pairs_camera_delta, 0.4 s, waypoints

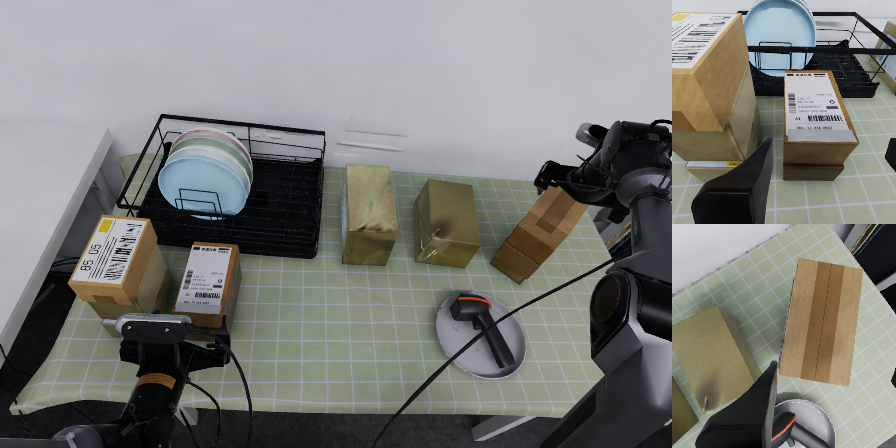R 427 -41 728, 15 26 95, 83 49 -27, 99. L -233 156 638, -3 -42 91, 99 9 8, 99. Camera 765, 11 -61 -79

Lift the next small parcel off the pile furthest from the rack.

R: position x=+14 y=-22 z=+11 rotation rx=+0.6 ry=+5.2 rz=+4.4 grip=+1 | L: position x=+0 y=+0 z=+0 rotation rx=-0.4 ry=+0.1 rz=+0.1 grip=+1
